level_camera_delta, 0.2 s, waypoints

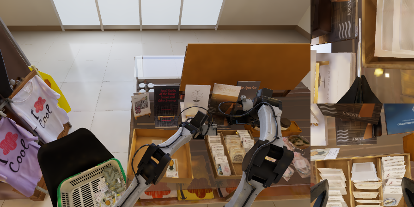R 451 699 510, -4 93 38, 100 5 -2, 93. L 284 821 535, 50 73 47, 2 54 -84, 2. Camera 876, 1 74 67, 100 -2 0

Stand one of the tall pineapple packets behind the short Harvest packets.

R489492488500517521501 L492458494500500500498
